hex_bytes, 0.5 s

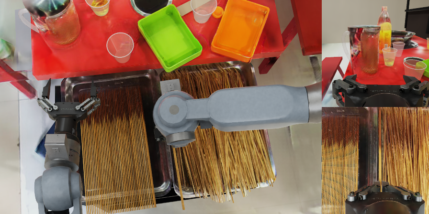R 30 1161 256, -1 100 5, 99 0 14, 5. L -223 1066 389, -1 28 96, 100 2 1, 103. Camera 1287, 0 96 28, 100 0 0

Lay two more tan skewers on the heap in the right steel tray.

7FAADF8907F77FD7E6FFF800800800800800800000
